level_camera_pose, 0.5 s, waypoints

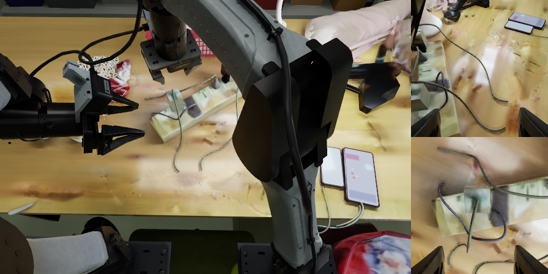R -74 373 359, -9 98 19, 91 1 42, 58. L -139 355 227, 86 43 29, 32 0 -95, 64. Camera 559, 0 88 47, 100 0 0
R481593340491598519591501542058 L465589307586543529532500405064

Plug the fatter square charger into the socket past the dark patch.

R481594340491598518591501542057 L465589307586543529532500405065
